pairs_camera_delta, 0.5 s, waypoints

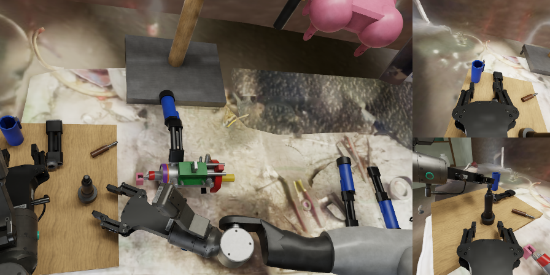R -192 124 638, -94 -31 14, 34 -79 51, 49. L -335 29 598, -33 -68 66, 94 -20 27, 41. Camera 707, 28 -44 -85

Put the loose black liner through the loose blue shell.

R: position x=+0 y=+0 z=+0 rotation rx=+0.0 ry=+0.0 rz=-0.1 grip=+1 | L: position x=-15 y=-11 z=+22 rotation rx=-7.0 ry=-8.8 rz=-11.7 grip=+1
